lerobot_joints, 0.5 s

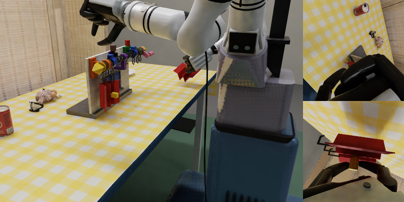R joints 28 -65 -27 -99 -98 70 262, 276 -345 91, 71 -48 -51, 26 86 -44, 15, tips -7 81 131, -5 120 138, -14 89 85, -32 88 81, -51 93 79. L joints 1 -53 -18 -121 101 75 44, 346 302 301, 57 -16 -81, 71 -41 58, 26, tips 13 71 133, 16 120 140, 20 86 84, 37 87 77, 55 94 72. Camera -49 878 391, 36 -86 -35, -92 -39 0
{"right_j1.pos": 28.3, "right_j2.pos": -64.5, "right_j3.pos": -27.2, "right_j4.pos": -98.5, "right_j5.pos": -98.2, "right_j6.pos": 70.1, "right_j7.pos": 261.6, "right_grip.pos": 14, "right_thumb_x.pos": -7.4, "right_thumb_y.pos": 80.5, "right_thumb_z.pos": 131.3, "right_index_x.pos": -5.2, "right_index_y.pos": 120.1, "right_index_z.pos": 137.8, "right_middle_x.pos": -13.9, "right_middle_y.pos": 88.6, "right_middle_z.pos": 85.5, "right_ring_x.pos": -31.9, "right_ring_y.pos": 88.0, "right_ring_z.pos": 81.1, "right_little_x.pos": -51.1, "right_little_y.pos": 93.5, "right_little_z.pos": 78.8, "left_j1.pos": 0.7, "left_j2.pos": -53.0, "left_j3.pos": -18.3, "left_j4.pos": -121.3, "left_j5.pos": 100.7, "left_j6.pos": 74.5, "left_j7.pos": 44.5, "left_grip.pos": 25, "left_thumb_x.pos": 13.5, "left_thumb_y.pos": 71.4, "left_thumb_z.pos": 133.3, "left_index_x.pos": 15.5, "left_index_y.pos": 120.3, "left_index_z.pos": 139.7, "left_middle_x.pos": 20.2, "left_middle_y.pos": 86.1, "left_middle_z.pos": 83.8, "left_ring_x.pos": 37.4, "left_ring_y.pos": 87.4, "left_ring_z.pos": 77.3, "left_little_x.pos": 55.5, "left_little_y.pos": 94.1, "left_little_z.pos": 72.5}

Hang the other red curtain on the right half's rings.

{"right_j1.pos": 39.2, "right_j2.pos": -65.6, "right_j3.pos": -24.3, "right_j4.pos": -117.3, "right_j5.pos": -76.2, "right_j6.pos": 58.4, "right_j7.pos": 228.8, "right_grip.pos": 0, "right_thumb_x.pos": -7.4, "right_thumb_y.pos": 80.4, "right_thumb_z.pos": 131.3, "right_index_x.pos": -5.2, "right_index_y.pos": 120.1, "right_index_z.pos": 137.8, "right_middle_x.pos": -13.9, "right_middle_y.pos": 88.6, "right_middle_z.pos": 85.4, "right_ring_x.pos": -31.9, "right_ring_y.pos": 88.0, "right_ring_z.pos": 81.1, "right_little_x.pos": -51.1, "right_little_y.pos": 93.5, "right_little_z.pos": 78.7, "left_j1.pos": 0.7, "left_j2.pos": -53.0, "left_j3.pos": -18.3, "left_j4.pos": -121.3, "left_j5.pos": 100.7, "left_j6.pos": 74.5, "left_j7.pos": 44.5, "left_grip.pos": 30, "left_thumb_x.pos": 13.4, "left_thumb_y.pos": 71.9, "left_thumb_z.pos": 133.1, "left_index_x.pos": 15.5, "left_index_y.pos": 119.8, "left_index_z.pos": 139.5, "left_middle_x.pos": 20.2, "left_middle_y.pos": 86.1, "left_middle_z.pos": 83.8, "left_ring_x.pos": 37.4, "left_ring_y.pos": 87.4, "left_ring_z.pos": 77.2, "left_little_x.pos": 55.5, "left_little_y.pos": 94.1, "left_little_z.pos": 72.5}
